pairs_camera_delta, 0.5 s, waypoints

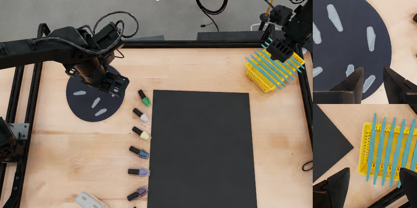R 334 -143 817, -14 40 91, 67 -63 38, 52. L -152 -48 894, 16 36 92, 88 37 -30, 19. Camera 887, -2 -37 -93

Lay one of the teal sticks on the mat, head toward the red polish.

R: position x=+10 y=-32 z=+21 rotation rx=+0.2 ry=+11.7 rz=+1.2 grip=-1 | L: position x=+6 y=-13 z=+22 rotation rx=-1.8 ry=-10.1 rz=-1.8 grip=-1
